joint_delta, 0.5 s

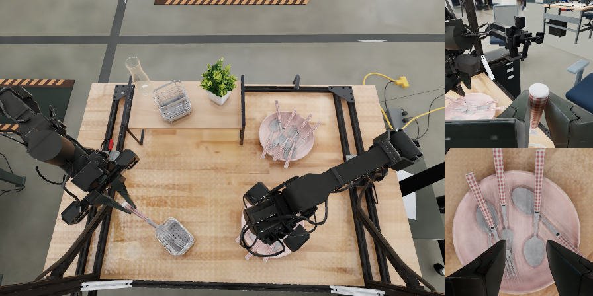R joints 28 110 97 -69 -4 -14, -184 -109 152, -12 11 -99, 76 65 -2, 33. L joints -38 45 52 -22 0 -1, -183 223 353, -59 -77 -24, -80 60 1, 11. Camera -271 9 910, 38 3 -92, 2 -100 -2

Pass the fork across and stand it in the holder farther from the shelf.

R606618544481531421501 L493631505480502498489
